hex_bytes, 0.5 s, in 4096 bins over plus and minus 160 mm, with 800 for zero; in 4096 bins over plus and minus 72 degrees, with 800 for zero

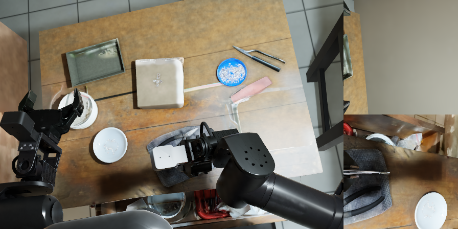R -129 933 83, -49 86 -10, -20 0 98, 6. L -404 764 254, 2 25 97, 100 -1 -1, 107. Camera 991, -16 96 22, 99 16 0

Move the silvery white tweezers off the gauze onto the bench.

3967505767F87FD816FFF800800800800800800000
